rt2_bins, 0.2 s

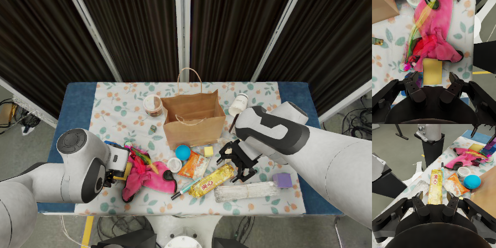R 357 -127 95, -42 47 -77, 75 67 0, 68. L 328 282 81, -1 0 -100, -100 3 1, 85. Camera 201 -14 879, 39 6 -92, 10 -99 -2

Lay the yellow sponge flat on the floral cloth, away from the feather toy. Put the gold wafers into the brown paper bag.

0 128 129 125 129 129 121 51 128 128 128 128 128 128 0
